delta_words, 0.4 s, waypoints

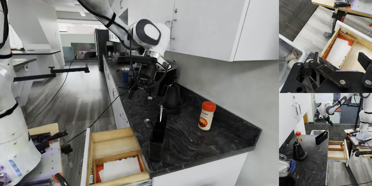R -6 250 524, -32 86 -40, -74 4 67, 88. Camera 522, 1 37 93, 100 -2 0

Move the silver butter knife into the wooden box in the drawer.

R right 67 down 58 away 40 tipnear 16 ccw 4 tipleft 7
